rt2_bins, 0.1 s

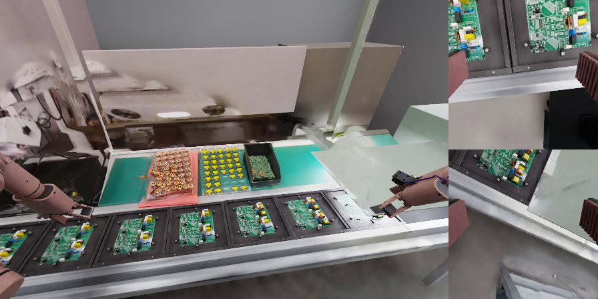R 430 -451 309, 51 1 -86, 49 -82 28, 81. L 438 445 223, 28 0 -96, 0 -100 -1, 81. Base. Head 0 34. Camera 54 -1 734, 84 0 -55, -1 -100 -1

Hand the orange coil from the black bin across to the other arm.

0 128 128 128 128 128 128 0 128 128 128 128 128 128 0 132 128 129 128 128
